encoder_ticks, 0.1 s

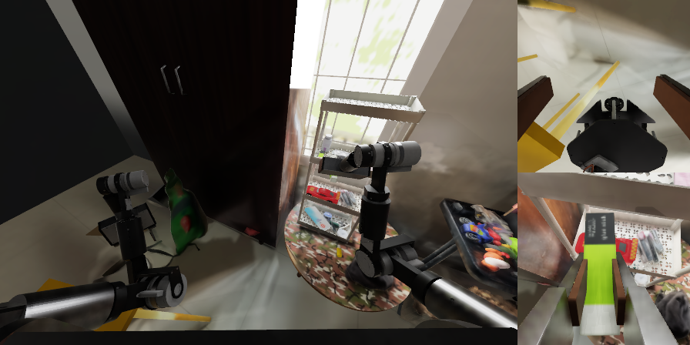R joints 147 -100 -98 -102 -21 118 12, 663 -302 527, 66 -19 -73, -28 -96 0, 15. L joints -117 -109 86 -114 33 143 -21, 474 470 335, -10 1 -99, 66 -75 -8, 74. Torso joints 440. Base. Camera 131 0 966, 78 1 -63, 0 -100 -2
3717,915,935,883,1815,3395,2186,15,721,807,3022,748,2419,3670,1804,74,440,0,0,2048

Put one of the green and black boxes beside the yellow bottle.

3638,958,914,855,1860,3346,2225,8,721,807,3022,748,2419,3670,1804,74,440,0,0,2048
